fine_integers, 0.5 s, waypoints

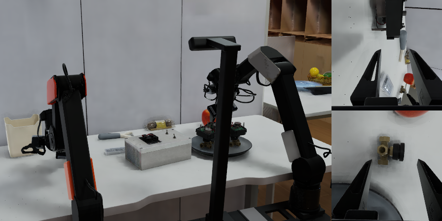R 463 -283 64, 59 -12 -80, 4 -98 18, 57. L 443 295 49, 85 -37 -38, 33 -18 93, 36. Camera -902 494 528, 89 -36 -26, -38 -93 0
46264,-28269,6376,28359,1464,9186,5746,44306,29483,4906,17211,10900,7643,3646

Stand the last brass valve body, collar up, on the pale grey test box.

48609,-28492,2758,28309,1450,9698,5718,44309,29490,4921,17219,10897,7633,3710
